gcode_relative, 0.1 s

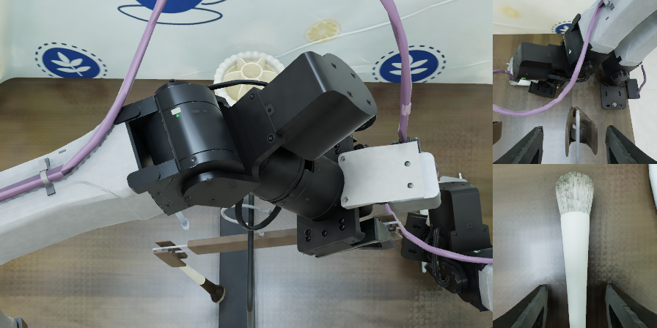R 235 -300 14, 56 -10 -82, -16 -99 0, 40. L 118 -138 330, -2 -73 -68, -100 2 1, 44. Camera -83 -8 808, 48 1 -88, 2 -100 0

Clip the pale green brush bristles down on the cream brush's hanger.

T1 G91 G1 X0.0 Y0.0 Z0.0 A0.0 B0.0 C0.0 S39.4
T2 G91 G1 X-0.4 Y0.0 Z0.1 A0.0 B0.0 C0.0 S43.9
